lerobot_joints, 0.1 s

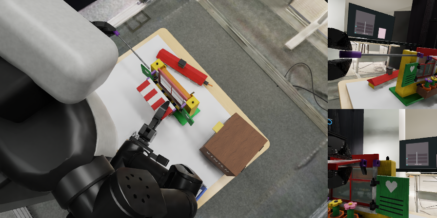R joints -31 -23 117 -94 164 -63 94, 291 -38 190, 95 32 3, 3 0 -100, 15. L joints 15 67 -39 -72 -45 -28 54, 312 360 193, 77 -61 -19, -25 -1 -97, 15. Camera 117 -236 1142, 15 19 -97, 78 -62 0
{"right_j1.pos": -30.8, "right_j2.pos": -22.9, "right_j3.pos": 116.9, "right_j4.pos": -93.7, "right_j5.pos": 164.2, "right_j6.pos": -63.0, "right_j7.pos": 93.8, "right_grip.pos": 17, "left_j1.pos": 14.5, "left_j2.pos": 67.3, "left_j3.pos": -38.8, "left_j4.pos": -71.9, "left_j5.pos": -45.4, "left_j6.pos": -27.7, "left_j7.pos": 54.3, "left_grip.pos": 16}

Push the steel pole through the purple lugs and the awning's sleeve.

{"right_j1.pos": -30.9, "right_j2.pos": -23.0, "right_j3.pos": 116.8, "right_j4.pos": -93.9, "right_j5.pos": 164.2, "right_j6.pos": -63.1, "right_j7.pos": 93.7, "right_grip.pos": 0, "left_j1.pos": 14.5, "left_j2.pos": 67.3, "left_j3.pos": -38.8, "left_j4.pos": -71.9, "left_j5.pos": -45.4, "left_j6.pos": -27.7, "left_j7.pos": 54.3, "left_grip.pos": 0}
